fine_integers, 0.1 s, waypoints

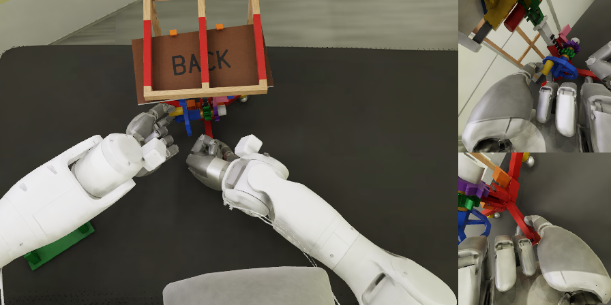R 520 85 40, 86 7 -51, 9 -100 1, 12, tips -45 -81 193, -43 -99 193, -28 -73 100, -8 -77 94, 10 -85 84. L 547 160 154, 75 -65 -11, -16 -1 -99, 13, tips -45 82 191, -45 104 190, -28 77 99, -7 79 94, 11 85 83. Camera 170 35 1015, 32 1 -95, 2 -100 0
51958,8496,3974,-26992,-1234,-15329,1174,-4503,-8082,19318,-4279,-9855,19343,-2819,-7316,9961,-825,-7713,9401,1013,-8458,8400,54699,15990,15380,-9469,18043,-16961,1334,-4515,8189,19059,-4539,10388,18962,-2816,7663,9902,-742,7900,9387,1114,8544,8339

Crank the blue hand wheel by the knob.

51934,8526,4045,-26939,-1325,-15441,0,-4521,-8048,19335,-4287,-9875,19353,-2828,-7329,9947,-825,-7713,9400,1012,-8458,8399,54322,15808,14952,-9772,18156,-17082,0,-4561,8112,19101,-4538,10385,18960,-2813,7658,9908,-747,7908,9378,1114,8545,8338
